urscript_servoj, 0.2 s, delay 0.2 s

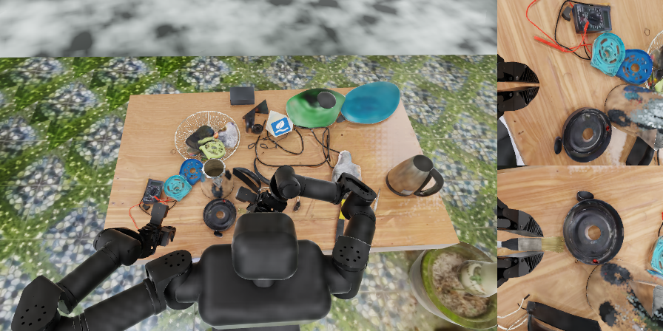R joints -64 -33 72 -119 -104 76 -38, 313 18 76, 13 38 -92, 94 -34 0, 23. L joints -55 124 -76 -153 97 36 16, 235 341 123, 40 -14 -90, -33 -94 0, 4. Camera -88 49 1253, 48 -3 -88, -5 -100 1
servoj([-1.1151, -0.5769, 1.2599, -2.0825, -1.8066, 1.3204, -0.6586]) # right
rq_move(194) # right
servoj([-0.9549, 2.1699, -1.3202, -2.6708, 1.6936, 0.6230, 0.2716]) # left
rq_move(245) # left

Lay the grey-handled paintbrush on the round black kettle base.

servoj([-1.2146, -0.2467, 1.3704, -1.7925, -1.8890, 1.2593, -0.7637]) # right
rq_move(255) # right
rq_move(247) # left
